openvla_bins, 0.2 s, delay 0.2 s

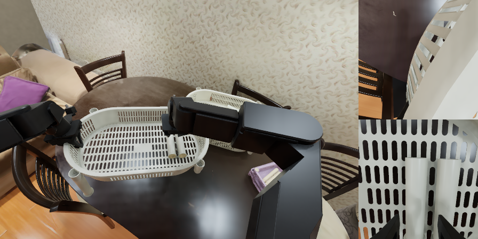R -22 56 627, -17 55 82, 98 -1 21, 37. L -362 92 594, 16 66 74, 98 -21 -2, 11. Camera 776, 14 -69 -71

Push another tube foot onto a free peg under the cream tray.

123 135 136 127 130 127 96 128 128 128 128 128 128 0
